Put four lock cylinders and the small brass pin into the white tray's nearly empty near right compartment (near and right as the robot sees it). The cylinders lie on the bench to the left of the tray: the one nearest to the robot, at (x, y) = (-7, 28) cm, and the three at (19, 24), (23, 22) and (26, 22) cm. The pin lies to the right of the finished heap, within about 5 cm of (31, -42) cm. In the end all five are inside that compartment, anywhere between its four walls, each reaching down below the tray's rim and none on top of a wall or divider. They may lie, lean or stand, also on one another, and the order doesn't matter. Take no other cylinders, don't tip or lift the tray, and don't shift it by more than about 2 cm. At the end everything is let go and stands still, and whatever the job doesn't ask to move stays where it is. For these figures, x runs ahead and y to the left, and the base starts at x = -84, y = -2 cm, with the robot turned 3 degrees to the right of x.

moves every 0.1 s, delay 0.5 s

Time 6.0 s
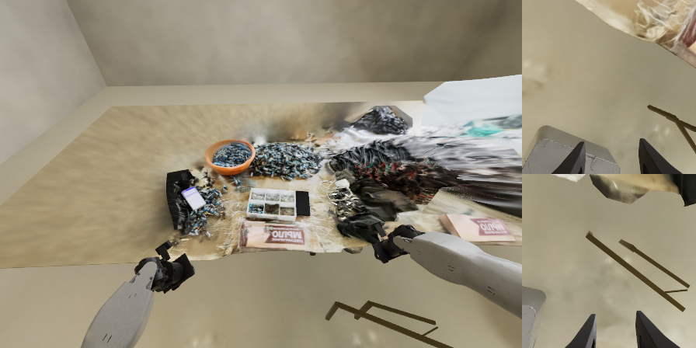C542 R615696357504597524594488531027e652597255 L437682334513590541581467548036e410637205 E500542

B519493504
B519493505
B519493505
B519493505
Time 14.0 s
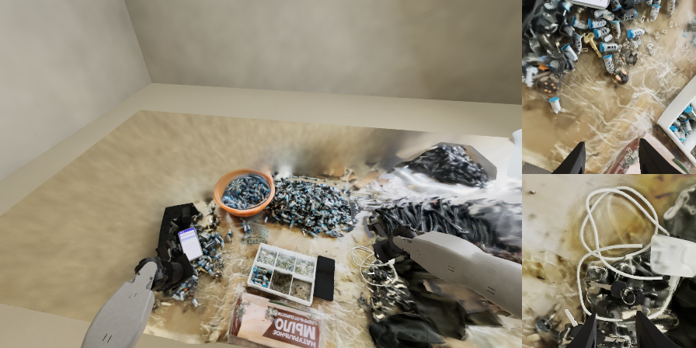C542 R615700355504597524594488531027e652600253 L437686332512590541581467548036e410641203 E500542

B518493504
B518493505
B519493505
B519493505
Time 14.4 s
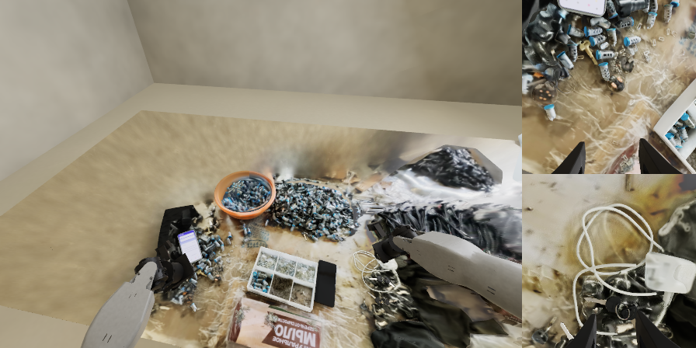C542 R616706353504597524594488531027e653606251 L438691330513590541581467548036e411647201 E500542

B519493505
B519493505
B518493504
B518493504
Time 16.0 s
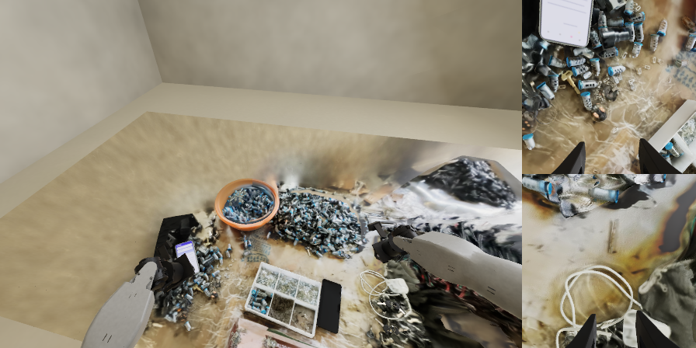C542 R616702353504597524595488530027e652603250 L438688331513590541581467548036e410643202 E500542

hold
E470599
E470599
E484554
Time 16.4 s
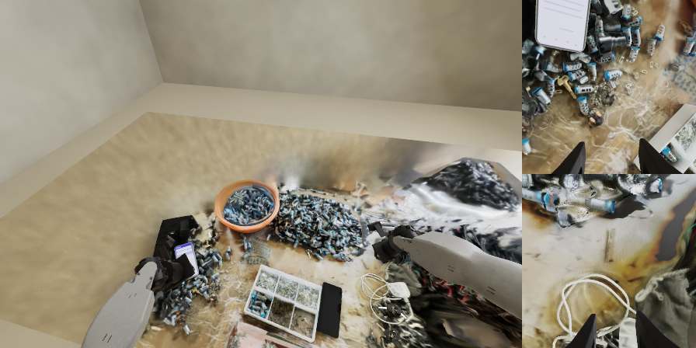C542 R620701352504597524594488531027e656601250 L441686329513590541581467548036e414642200 E499544

E500509
hold
hold
L504505507
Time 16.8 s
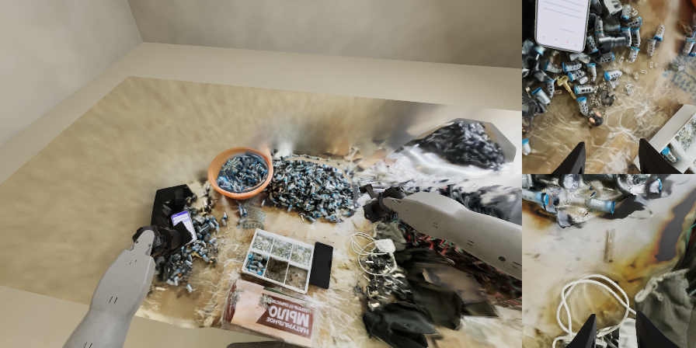C551 R610701356504597524594488533027e650601255 L433686328511590541580467550036e409641198 E496555

L508511515499501501500
L512517523497502502500e488495531
Re502489507 L514516529497502503500e484493540
Re502486509 L504508525498501504500
R500495503 L497507527498500505500
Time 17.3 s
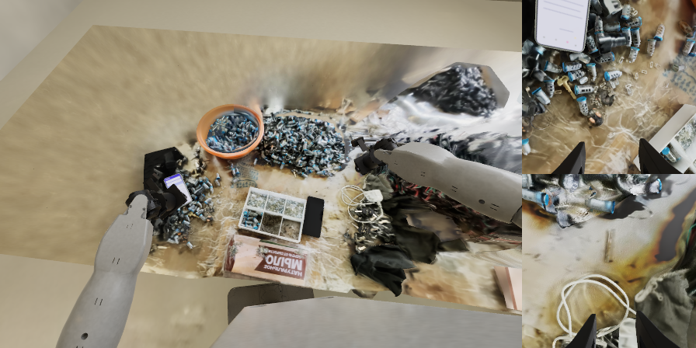C562 R604697358502597524591488541027e652597260 L430683316508591542576467557036e416638188 E494562

R501490509 L507514527496502504500e480485543
R502497502 L511518526495503504500e481484546
R501511496497501500500e497492511 L505514533496502505500e487484550
R500517500496501501500e492495515 L504514537496501506500e493485554
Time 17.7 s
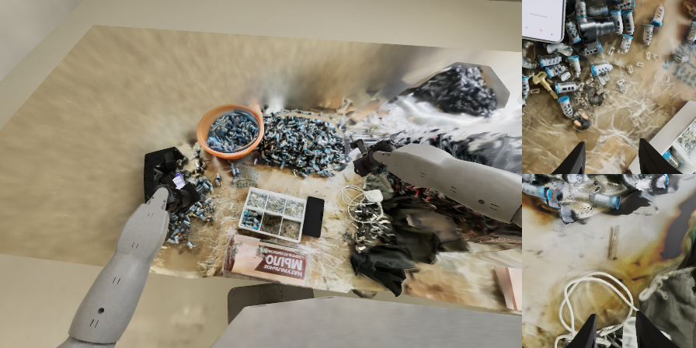C562 R603700354501598521590490542027e652596261 L437692324507593537578472556036e413637198 E494562

R500513508497502501500 L506515536496502505500e499487553
R495511519497503502500 L509518536496502505500e511493551
R492521515494503502500 L510521537495502505500e522497549
R492527510493503502500 L514518535496502504500e527499545
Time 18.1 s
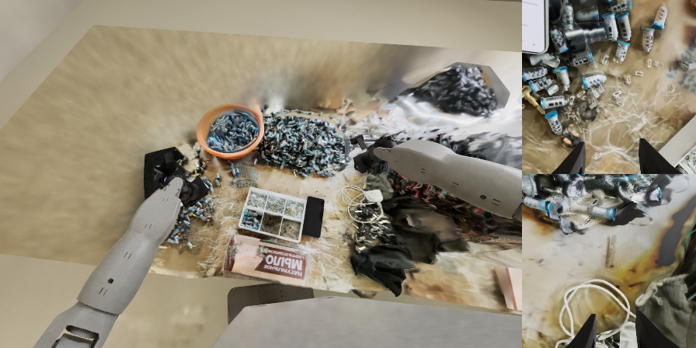C562 R604699357501597523591490541027e651595263 L442700331504595530581479555036e409634212 E494562

R492527508493503502500e474505525 L515515529497502503500
R495524507494503501500e476501525 L511512522498502502500
R497514513496503501500 L507513515
R494507516498502502500 L506512510498501501500
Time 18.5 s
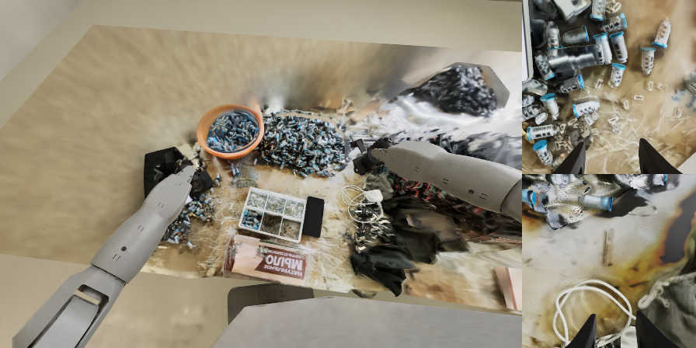C562 R605707362500599515593494536027e645597270 L444710343497597523583490554036e412631230 E494562

R496507510 L504508508e506494516
R497509504498501500500 L503507506499501501500e503493513
R498507502e490497510 L501502508
R498507501e492496509 L499501508
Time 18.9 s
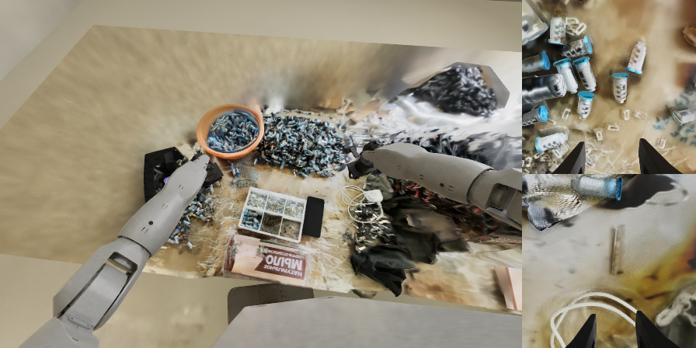C562 R605718361500600506594498534027e637600276 L448715352496598521585492553036e419631240 E494562

R498504503499500501500 L499504505500500501500
R497501508 L501505504
R498502506 L503505503
R498502503 L503502503e500494508
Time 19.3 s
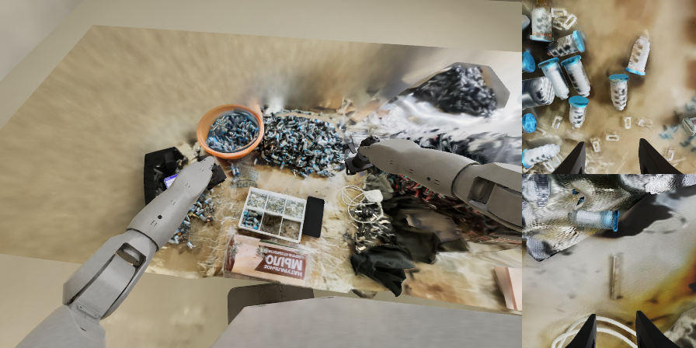C562 R605722363499600503595500532027e631602280 L449720353495598518585495552036e422631245 E494562

L501499502e497493507
L499496503
R500498501 L495496503
R500498501 L497497502
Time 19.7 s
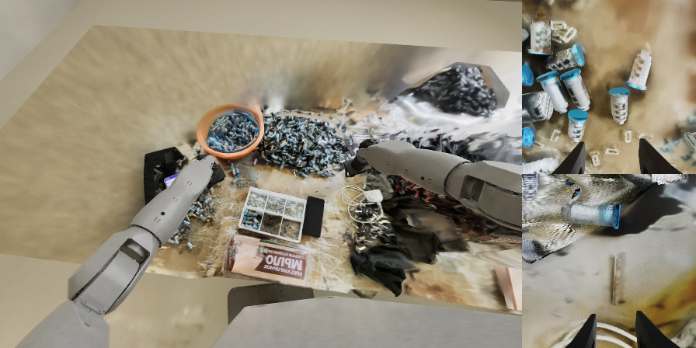C562 R604724365498600503595501531027e629602281 L449723353494598518585495552036e423630247 E494562

R500498501 L498497501
R499497502 L499497501
R499497502 L499498501
R498498501 L499498501
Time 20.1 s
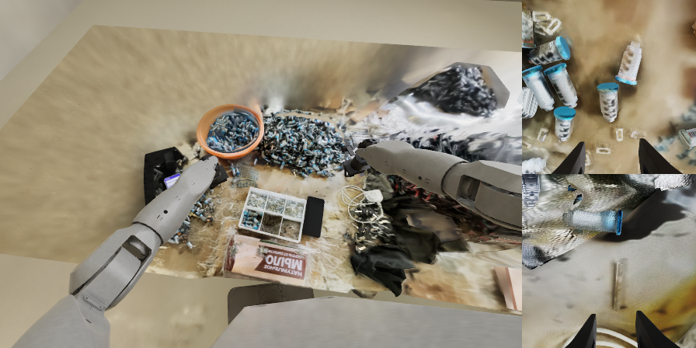C562 R604725364498600503595501532027e628603282 L450723353495598518586495551036e423630248 E494562

L500498501
L501498500
hold
hold
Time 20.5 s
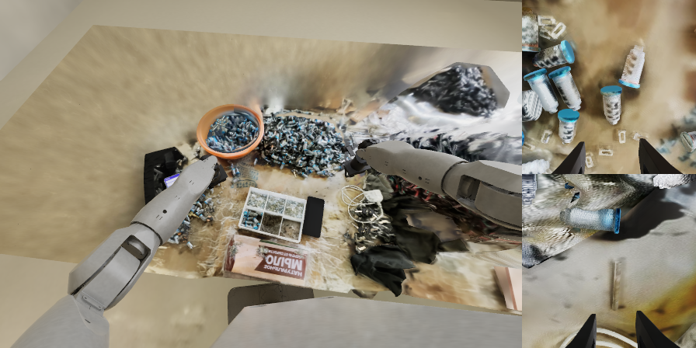C562 R604724365498600503595500532027e628603282 L450723354494598518586495551036e423630248 E494562

hold
L499506503499499500500
L497513507499498500500
R502506501499502500500 L497516508499498501500
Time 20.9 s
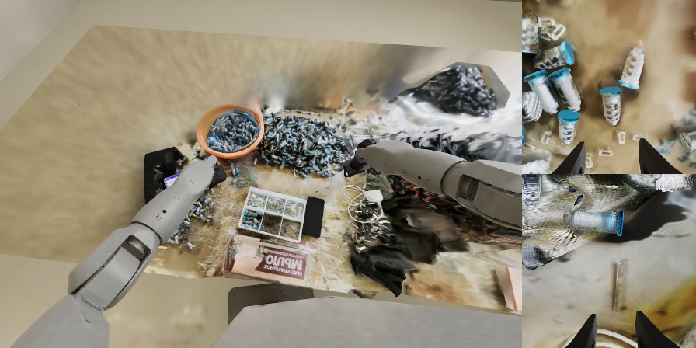C562 R604724365498600503595501532027e628603282 L450723354495598518586495551036e423629248 E494562

R502512502499504500500 L503513507500498500500
R499510501 L506508504
R495510499 L505506501
R497511497500501500500 L502506501
R500510499500502500500 L500506501
R500507497 L502503501
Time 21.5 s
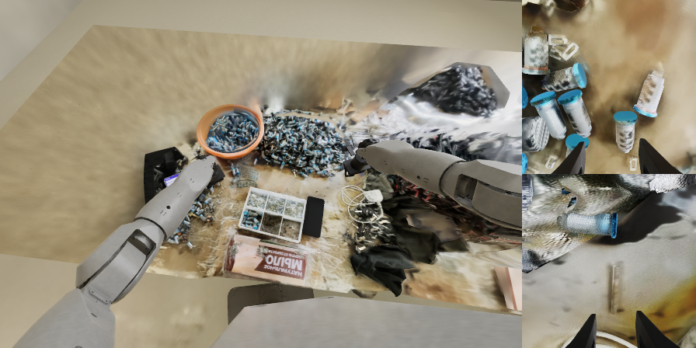C562 R606726367499600503596500529027e626604283 L447729357493598517583496555036e427629251 E494562

R499506498 L503501501
R498506498 L503502501
R498507498 L502503501
R498507497 L502501500500501500465
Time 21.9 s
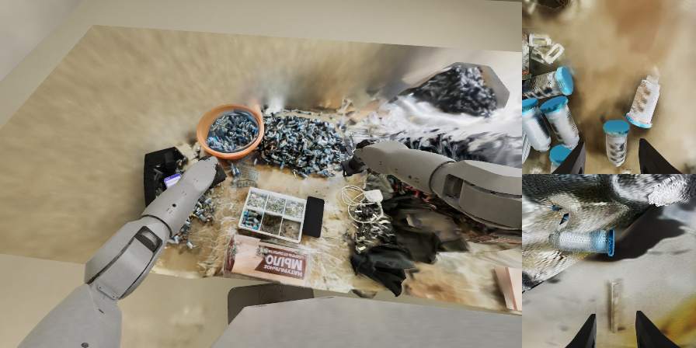C562 R604729367499600503596501527027e622606283 L447732357493598517583496555036e429630253 E494562

R499507497 L503499500500501500465e498495503
R500504498 L502499500500501500479e497495503
R500502498 L502498500500500500485
R500501498 L501498500500500500485
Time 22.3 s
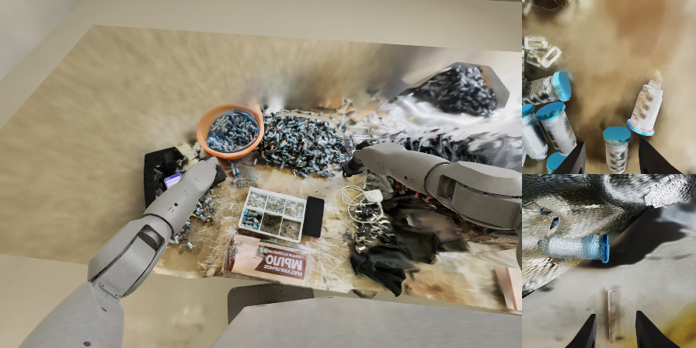C562 R604731367498600503597501526027e620607284 L447733357494598517583496555036e430629254 E494562

R500500498 L501499499500500500485
R500500498
R500500498
hold
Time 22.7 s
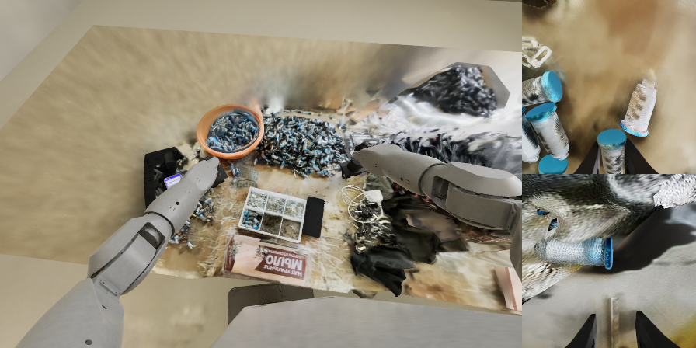C562 R604733367498600503597501526027e618609284 L448733358494598518584496554017e430629255 E494562

hold
hold
hold
hold
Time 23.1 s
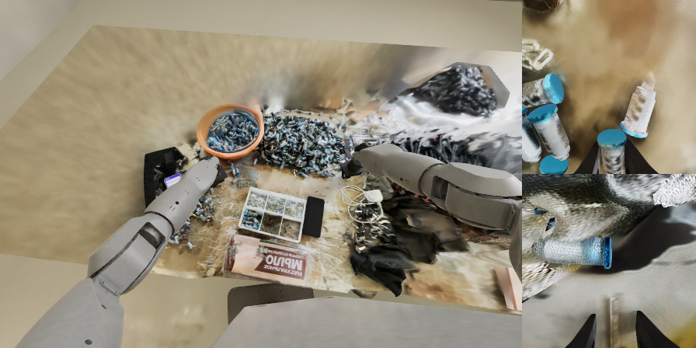C562 R604733367498600503596501526027e618609284 L448733358493598518584496554017e430629255 E494562

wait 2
R500500500 L500489499
R500502500 L500478498
R499502500 L503469496500502499490
L504465494500504499490
R498502499 L503473493500504499490
R499502499 L512479489501505499490
L521482483500506499490
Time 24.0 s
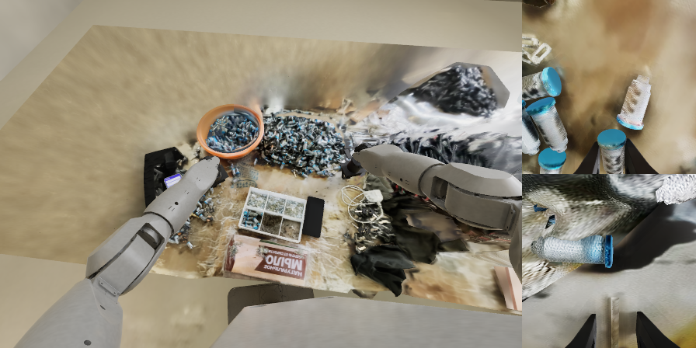C562 R604734367497600503596502526027e618609284 L450729358493598518584496554017e427628253 E494562

R499502499 L528482480500507499490
L518488486500505499490e487494496
L520493486500506499490e489493498
L520494484501506500490
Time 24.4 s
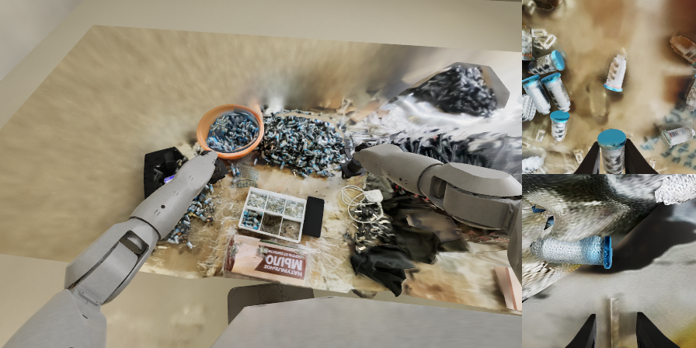C562 R604734367497600502597502526027e617609284 L452718356495598519586495550017e420628249 E494562

L525490486502507499490
R499501500 L522493488501506499490
R499501500 L522497485500506499490e495494502
R499502499 L527499481500508499490e495494502
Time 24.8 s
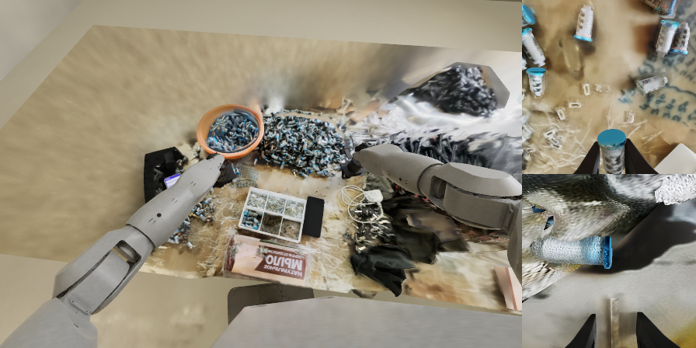C562 R604734367497600502597502526027e617609284 L464714346499598518591493541017e417628245 E494562

R499502499 L530497481501509499490
L520494492501506499490
L522495490501506499490
L527498484501508499490e499496504
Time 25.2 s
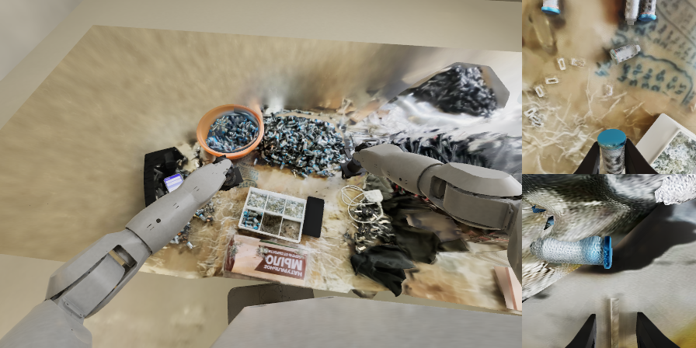C562 R604734367497600502597502526027e617609284 L472712342501598520594492534017e415627244 E494562

L534497480501510498490e499495505
L525496487500507498490
L521493493501505499490
L526494489501507499490
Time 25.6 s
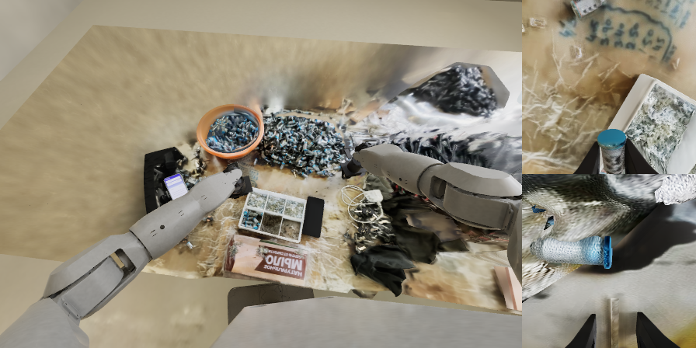C562 R604734367497600502597502526027e617609284 L482712335505598520597490524017e414627244 E494562

L533496483501509498490e504497506
L529497485501508498490e502495509
L525495488501507499490
L527492492502507499490
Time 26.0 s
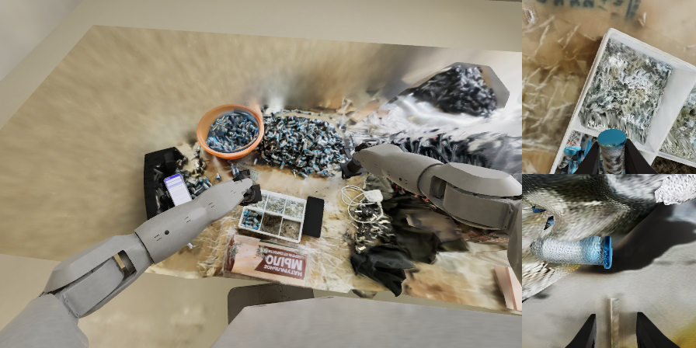C562 R604734367497600502597502526027e617609284 L491712329508598520598489515017e414627245 E494562

L533494486502509498490
L528497486500507498490
L528497485500506498490
L529497483501507499490e508498509
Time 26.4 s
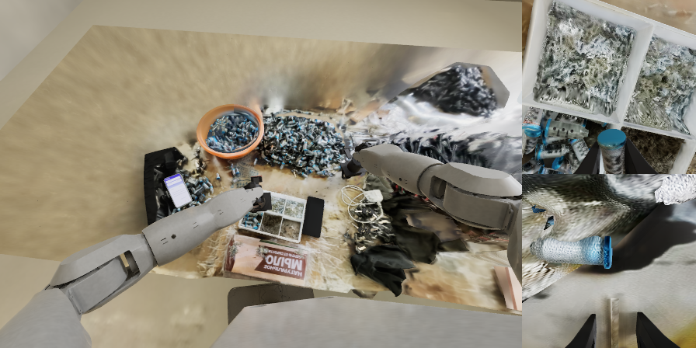C562 R604734367497600502597502526027e617609284 L503713321512597518599487504016e416627246 E494562

L533498480501508499490e510498511
L527496486500506499490
L528493493501505498490
R499501499 L527495492501505498490
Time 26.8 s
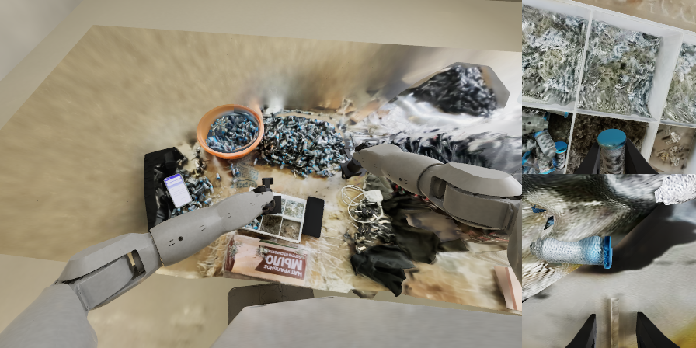C562 R604734367497600502597502526027e617609284 L513711318516597520599485495016e419628248 E494562

L526498489501505499490
L524499487501505499490e511499509
L518498492501504499490e508496510
L513499497
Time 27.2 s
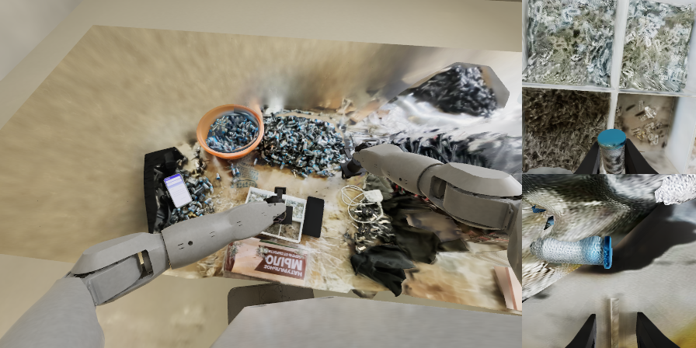C562 R604734367497600502597502526027e617609284 L523712310519597518598484486016e422628249 E494562

L510498503
L510500501501501500490
L509501499e506497507
L509501499500502500490e505496508
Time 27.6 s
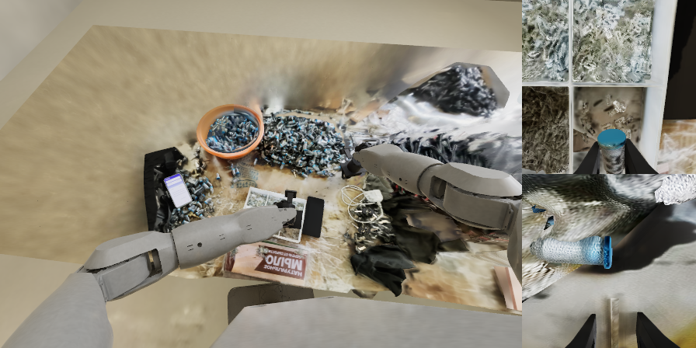C562 R604734367497600502597502526027e617609284 L532713303521596516596483479016e426629251 E494562

L508500500
L508499501
L507499501
L504499500
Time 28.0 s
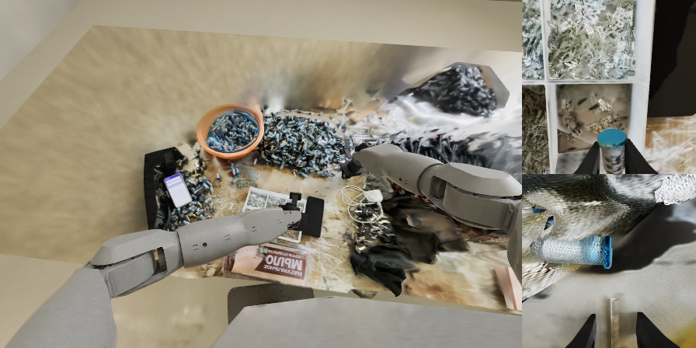C562 R604734367497600502597502526027e617609284 L535714303521596517596483478016e428629253 E494562

L503498501
L501498502
L501498501
L501498501
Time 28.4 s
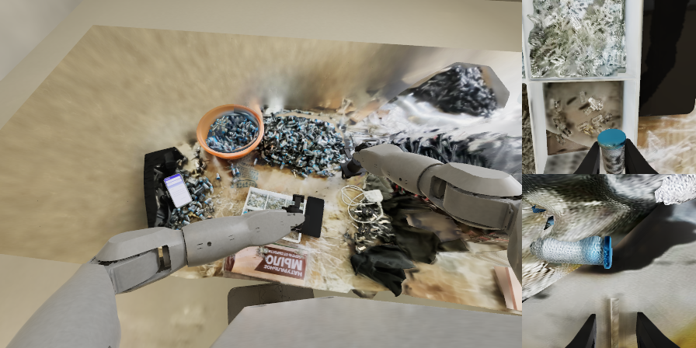C562 R604734367497600502597502526027e617609284 L537714302521596517596483477016e430629254 E494562

L501498501
L501498501
L501498501
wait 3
R500500500 L498508502500501499505
R500498500 L496517504
R500498500501500499495 L496523505
R500499499500500499495 L500522503
R500499499500500500492 L504517502
R501499500500500500495 L504508500e509506493
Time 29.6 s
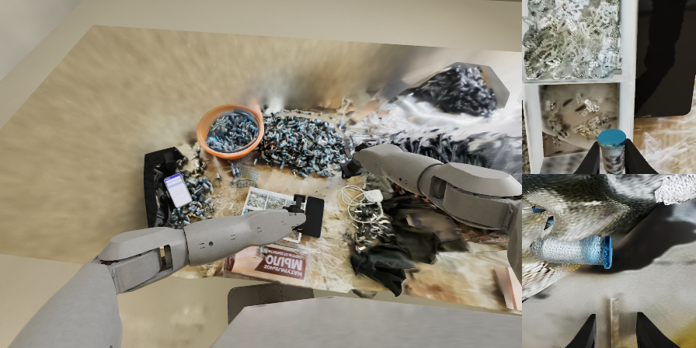C562 R604734367497600502597502526027e617609284 L538716304523596517595481476016e431629254 E494562

R502499500500500500491 L503507500e508506492
R501499500500500500493 L502509498
R503498500 L502510498
R503499500 L502507500
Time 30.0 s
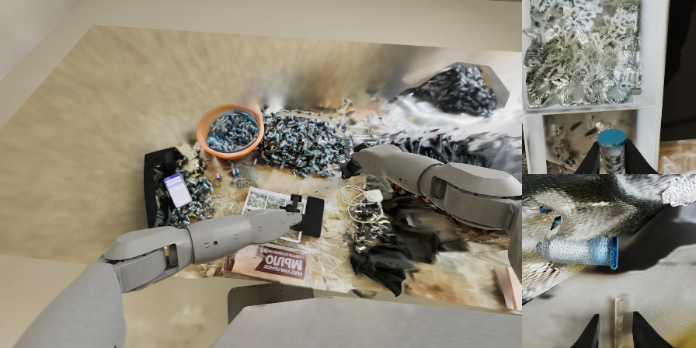C562 R603734367498600503596501527020e617609284 L537724306522596517596482476017e433631254 E494562

R502499500 L502504500
L502505499
R503499500 L502506499
R502499500 L501506499
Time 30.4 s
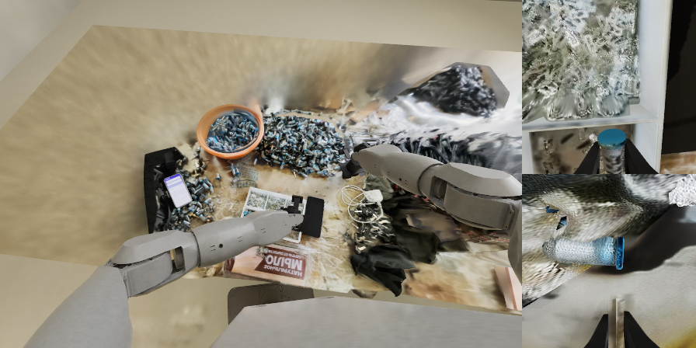C562 R603734367497600502596503527010e617609284 L538727307523596518596482477017e436632253 E494562

R502499500500500499495 L501503498500500501514e504503495
R502499500500500499495 L501500498500500501510e502502495
R502499501501500499495 L501500497499500500506
hold
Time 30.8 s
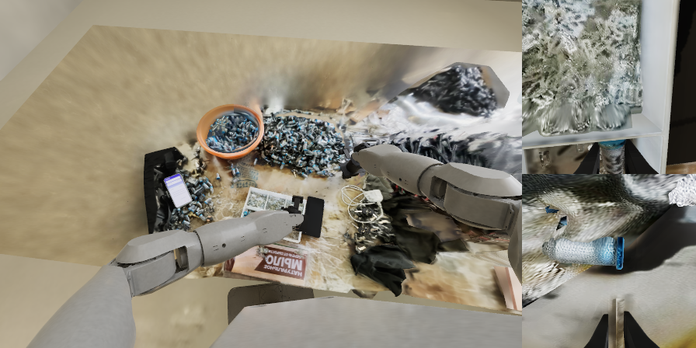C562 R603734367497600502596502527010e617609284 L539730307522596517596482477017e438633252 E494562

hold
hold
R500499501501500500505
hold
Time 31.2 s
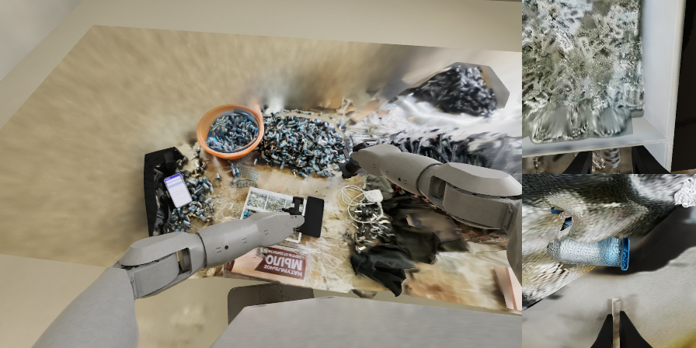C562 R602734366497600502596502527005e617609284 L540731306522596518596482476027e439634252 E494562

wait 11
R500490500 L497487498
R501481500 L495476496
R499468497499502502500 L489464496501499499500
R498458497499503503500 L480459499502497501500
R490458494500504504500 L470469508502496501500
R486461492501504504500 L467481516502496501500
R482466486500503504500 L465488519502495501500
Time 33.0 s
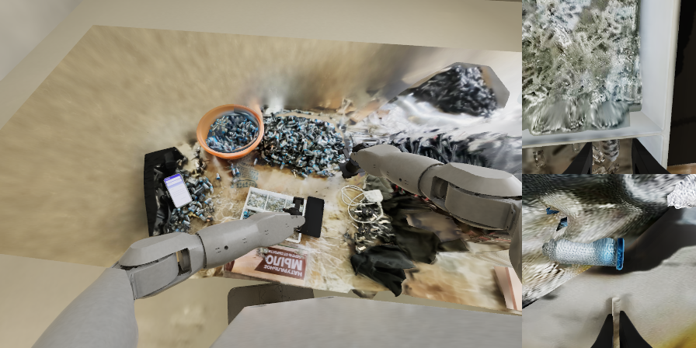C562 R603732366499600504596499528004e621607283 L540726305522596517595482476026e436633251 E494562

R476475479499504504500 L465492520503495502511
R472483473499504504500e518486492 L466496520503495501511
R468488471499503504500e515487494 L466498520503495501507
R477488485499501504500 L478498514502496501500
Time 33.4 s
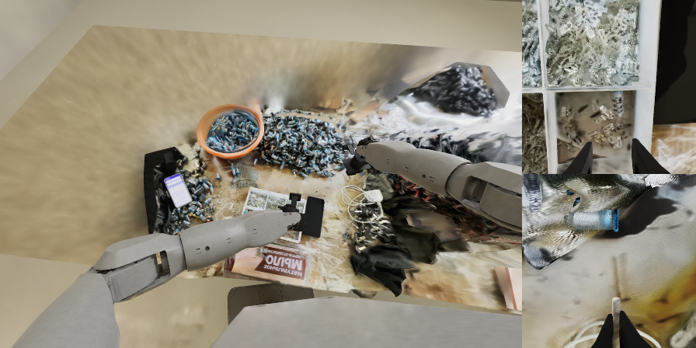C562 R602717365499600505598500522004e633601279 L531715306521596520596483479026e427630250 E494562

R477487492501503504500 L478498515502496502500
R473490486502505504500 L474499517503495501500
R465494475500504505500 L469499522504494501500
R476500478498502504500e503495499 L476500515502496502500
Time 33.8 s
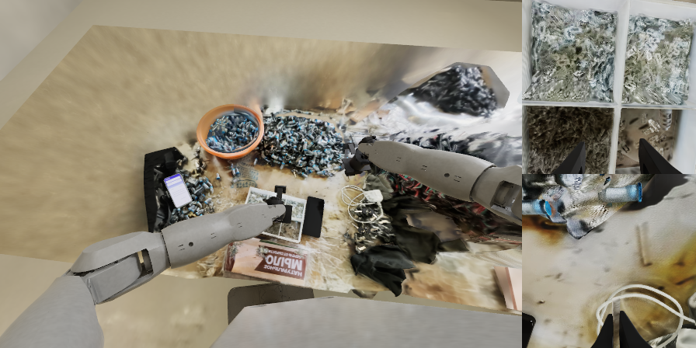C562 R594713353498600503599502516004e640598275 L518713314518595524598485485036e420627249 E494562

R478500479499503503500e502496499 L475501515502496502500
R474495483501504503500 L473500518503495501500
R464490483502505505500 L470499521504494501500
R475495485500503504500 L477499515503496502500
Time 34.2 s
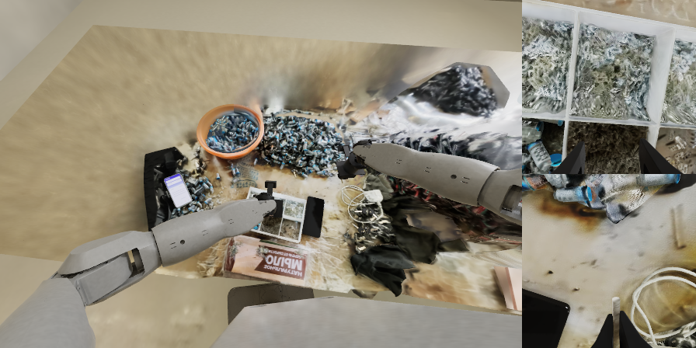C562 R584708350495600507599505511004e642597273 L510713320516595528599486490036e416625249 E494562

R476499480499502504500 L474500515502496502500
R472500477499504504500 L473500518503495502500
R463498473500505505500 L469499522504493502500
R475498481499502504500 L479498515503496501500
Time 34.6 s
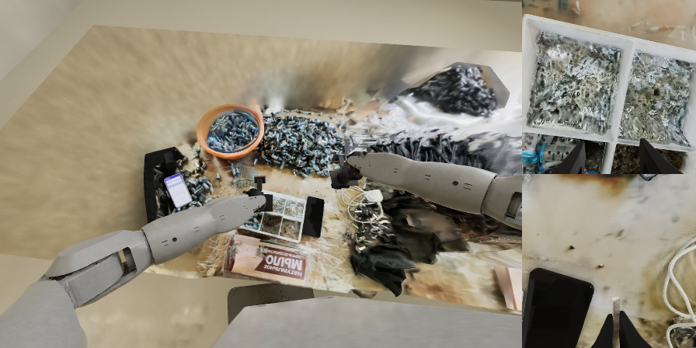C562 R576709342493599509600506504004e643598271 L498714327511594532599489497036e412623248 E494562

R475497483499502504500e497509492 L477499514502496501500
R471496481500504504500e496512491 L473500518502495501500
R463498474500505505500 L468500522503494502500
R472501475498501504500 L476498516503495502500
